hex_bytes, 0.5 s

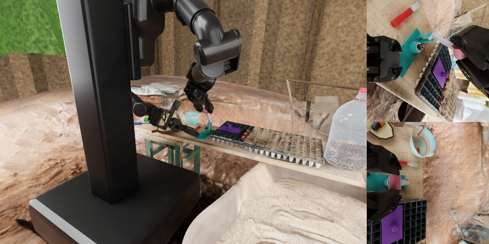R 128 298 1063, 36 70 61, 86 0 -51, 30. L 75 421 1030, 88 45 16, 18 -1 -98, 0. Camera 447, 0 32 95, 100 0 0

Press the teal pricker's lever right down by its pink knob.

7EA7F57F58127EE810789819800804800800800FFF
